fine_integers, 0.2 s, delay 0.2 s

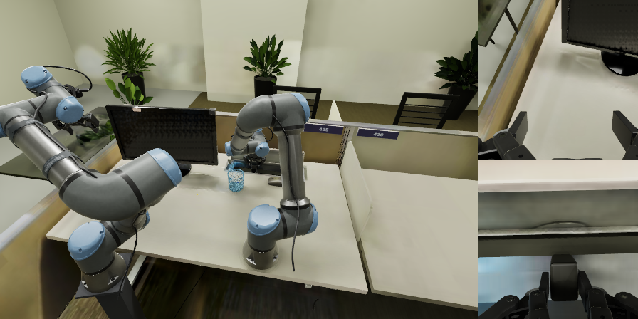R 607 -400 1, 17 -6 -98, -33 -95 0, 33. L 377 369 429, 49 0 -87, 0 -100 -1, 88. Camera -603 -123 921, 81 -12 -57, -15 -99 0
60681,-40016,63,30580,-5113,2712,3345,37734,36880,42940,-30342,82,-7900,8759

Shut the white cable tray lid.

60579,-40013,2204,30626,-4913,2634,4501,37734,36881,42943,-30342,81,-7901,8760
